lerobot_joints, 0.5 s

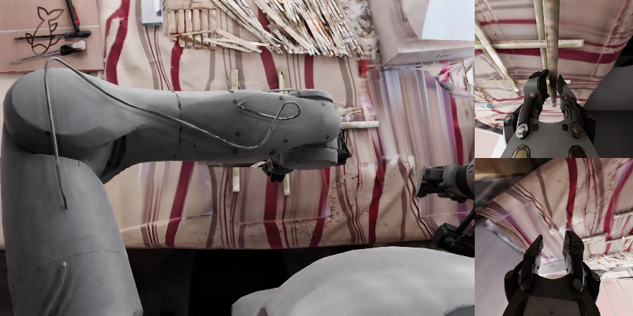R joints 50 -67 -92 -133 -86 -15 6, 230 -282 117, 0 -1 -100, 35 94 -1, 40. L joints 14 -72 12 -98 27 -5 -73, 286 23 69, 0 -1 -100, -100 0 0, 15. Camera 152 204 852, 18 -15 -97, -2 -99 15
{"right_j1.pos": 50.3, "right_j2.pos": -66.7, "right_j3.pos": -91.8, "right_j4.pos": -132.7, "right_j5.pos": -86.3, "right_j6.pos": -15.4, "right_j7.pos": 6.4, "right_grip.pos": 33, "left_j1.pos": 14.1, "left_j2.pos": -72.0, "left_j3.pos": 12.3, "left_j4.pos": -98.2, "left_j5.pos": 26.9, "left_j6.pos": -4.6, "left_j7.pos": -72.8, "left_grip.pos": 12}

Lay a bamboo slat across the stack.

{"right_j1.pos": 50.3, "right_j2.pos": -66.7, "right_j3.pos": -91.8, "right_j4.pos": -132.7, "right_j5.pos": -86.3, "right_j6.pos": -15.4, "right_j7.pos": 6.4, "right_grip.pos": 33, "left_j1.pos": 15.8, "left_j2.pos": -75.7, "left_j3.pos": 13.8, "left_j4.pos": -84.2, "left_j5.pos": 28.8, "left_j6.pos": -12.3, "left_j7.pos": -66.8, "left_grip.pos": 0}
